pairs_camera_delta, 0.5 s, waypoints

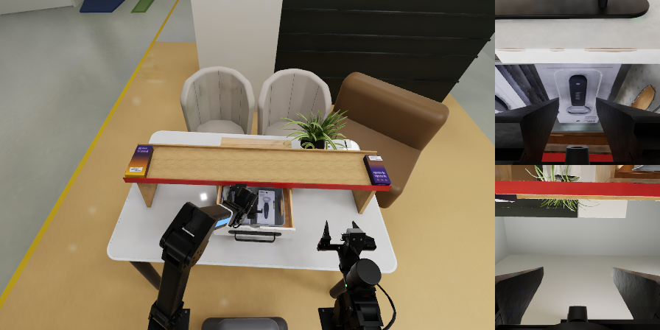R 298 192 816, 0 -75 66, -100 -1 -1, 84. L -27 182 1042, 3 9 100, -100 -5 4, 42. Camera 1095, 3 -63 -77

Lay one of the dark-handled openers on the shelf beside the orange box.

R: position x=+0 y=+0 z=+0 | L: position x=+0 y=+2 z=+1 rotation rx=-0.3 ry=+0.0 rz=+0.1 grip=-42
